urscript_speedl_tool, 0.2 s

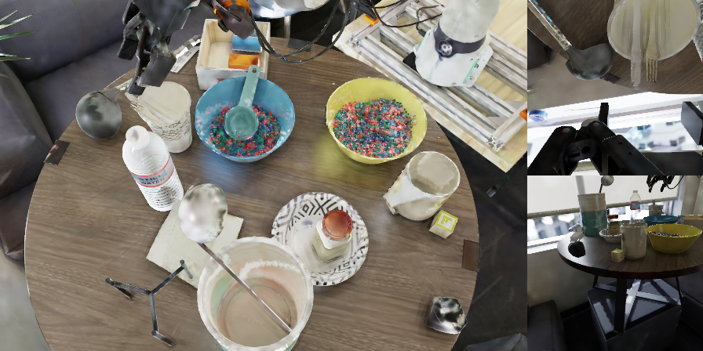R -198 491 430, -54 82 -20, 34 -1 -94, 70. Camera 679, 0 89 47, 100 0 0

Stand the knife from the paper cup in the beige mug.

speedl(in_tool([0.014, -0.011, 0.073, 0.33, 0.02, 0.46]), a=5)
rq_move(55)
